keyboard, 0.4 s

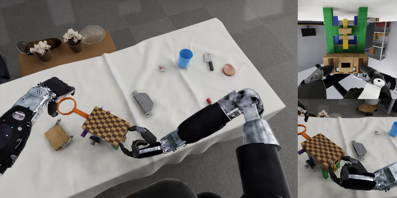R -73 657 179, -90 0 45, -45 0 -90, 51, tips 28 4 146, 17 77 143, 2 26 75, -14 30 76, -32 34 79. L -300 623 296, -16 99 7, 45 0 89, 79, tips -16 -3 142, -7 97 137, 6 33 70, 22 35 69, 39 39 70. Camera 764, 1 89 45, 100 -1 0

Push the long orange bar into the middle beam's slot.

R> z6 L> f3 w1 z8
